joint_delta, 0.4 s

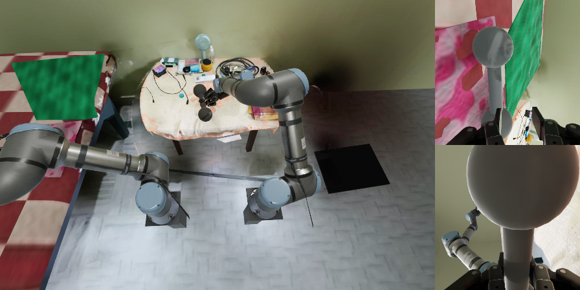R joints -74 -138 -78 -109 167 -54, 581 51 584, -44 89 -12, 1 -13 -99, 32. L joints 3 -139 -53 -112 33 31, 321 975 675, 85 -26 -45, 46 -2 89, 45. Camera -199 -15 1469, 48 -2 -88, -5 -100 -1

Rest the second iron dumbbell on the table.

R504485485613496582468 L500500500500500500499
